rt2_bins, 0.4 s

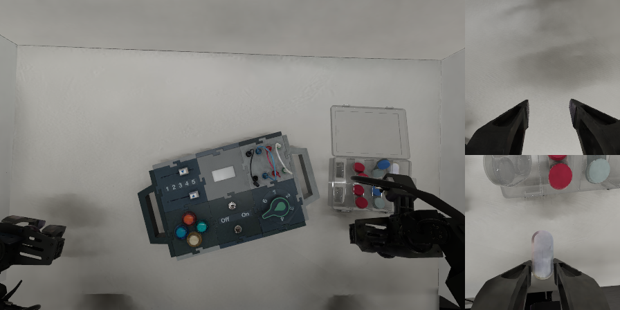R 251 -290 113, -36 1 -93, -12 -99 4, 22. L 280 379 113, 0 1 -100, 26 97 1, 39. Camera 420 9 631, 3 -2 -100, 1 -100 2

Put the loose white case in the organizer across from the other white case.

0 145 94 129 132 144 133 214 128 128 128 128 128 128 107
